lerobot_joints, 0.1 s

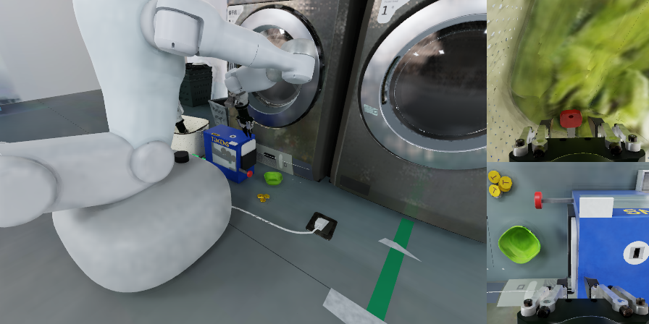R joints 13 62 -71 98 -43 9 -70, 478 -43 257, 31 1 -95, -1 100 0, 21. L joints -14 -42 117 -62 102 4 -19, 445 398 68, 21 -26 -94, 78 63 0, 46. Camera -395 -740 728, 67 56 -49, 64 -77 0
{"right_j1.pos": 13.2, "right_j2.pos": 61.5, "right_j3.pos": -70.6, "right_j4.pos": 98.3, "right_j5.pos": -43.3, "right_j6.pos": 9.3, "right_j7.pos": -69.6, "right_grip.pos": 22, "left_j1.pos": -14.3, "left_j2.pos": -41.7, "left_j3.pos": 117.0, "left_j4.pos": -62.2, "left_j5.pos": 102.2, "left_j6.pos": 3.9, "left_j7.pos": -19.3, "left_grip.pos": 47}

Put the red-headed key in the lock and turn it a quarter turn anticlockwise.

{"right_j1.pos": 14.8, "right_j2.pos": 61.7, "right_j3.pos": -72.2, "right_j4.pos": 98.5, "right_j5.pos": -42.3, "right_j6.pos": 8.4, "right_j7.pos": -68.8, "right_grip.pos": 23, "left_j1.pos": -12.3, "left_j2.pos": -43.2, "left_j3.pos": 116.3, "left_j4.pos": -59.8, "left_j5.pos": 101.4, "left_j6.pos": 4.4, "left_j7.pos": -19.6, "left_grip.pos": 48}
